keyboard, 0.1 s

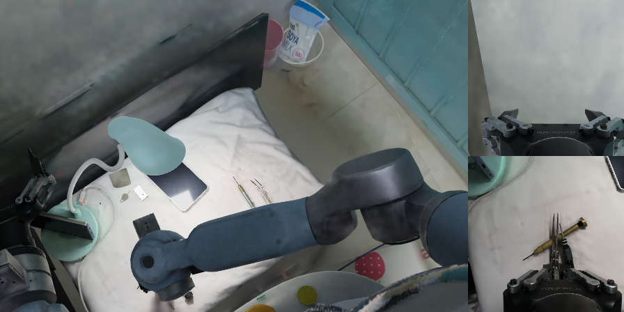R -146 1201 123, -12 99 -1, 90 11 41, 10. L -355 823 257, -40 29 87, 91 2 41, 104. Camera 1284, 0 95 31, 100 0 0

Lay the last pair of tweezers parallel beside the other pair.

R> r3 x10
